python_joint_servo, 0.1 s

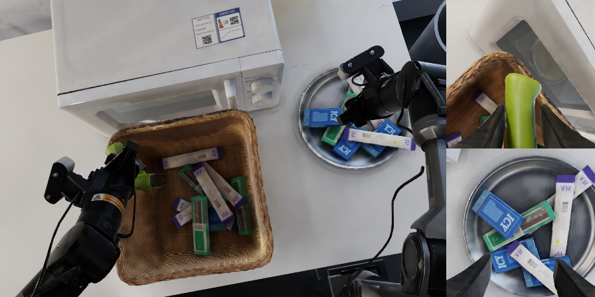R joints -16 100 -74 9 61 -36, 360 -352 144, 17 9 -98, 29 -96 -3, 58. L joints -43 80 -66 37 55 -114, 309 116 256, 67 -3 -74, 57 -62 54, 31. Camera 158 -104 889, 22 6 -97, -16 -98 -10
right.servo_j([-0.281, 1.752, -1.298, 0.158, 1.066, -0.620])
right.gripper.move(0.058)
left.servo_j([-0.758, 1.401, -1.152, 0.646, 0.964, -1.982])
left.gripper.move(0.031)

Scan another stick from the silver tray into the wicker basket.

right.servo_j([-0.314, 1.811, -1.338, 0.143, 1.050, -0.679])
right.gripper.move(0.059)
left.gripper.move(0.000)
